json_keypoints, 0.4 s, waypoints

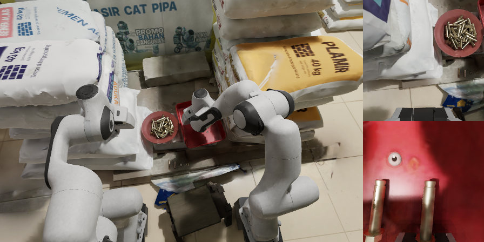R 517 -73 123, 0 -1 -100, -27 96 -1, 15. L 302 322 473, 5 0 -100, -3 -100 0, 17. Camera -152 43 1302, 50 -1 -87, -5 -100 -2
{"right": {"points": [517.6, -71.6, 243.0, 522.1, -89.8, 123.2, 512.8, -56.1, 122.8]}, "left": {"points": [295.3, 321.7, 592.7, 301.2, 302.9, 472.8, 302.5, 340.2, 472.8]}}

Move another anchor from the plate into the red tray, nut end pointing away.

{"right": {"points": [517.7, -72.6, 243.1, 524.2, -96.7, 123.1, 509.7, -48.9, 123.1]}, "left": {"points": [295.4, 321.8, 592.7, 301.4, 302.6, 472.9, 302.7, 340.6, 472.9]}}
